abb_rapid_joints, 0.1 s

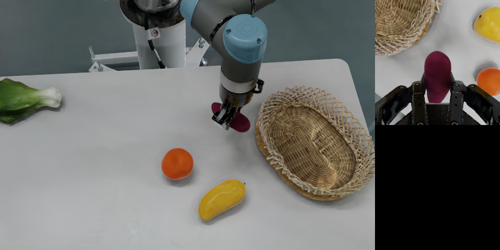R joints 149 -102 -112 -54 90 -17, 380 376 111, 0 0 -100, 97 -25 0, 41. Camera 855 461 973, -43 -18 -89, -39 92 0
MoveAbsJ [149.0,-102.1,-111.9,-54.5,90.1,-16.7], vmax, fine, tool0;
g_MoveTo 40.6;

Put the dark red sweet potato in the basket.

MoveAbsJ [158.4,-111.4,-98.9,-58.3,90.0,-22.4], vmax, fine, tool0;
g_MoveTo 0.3;
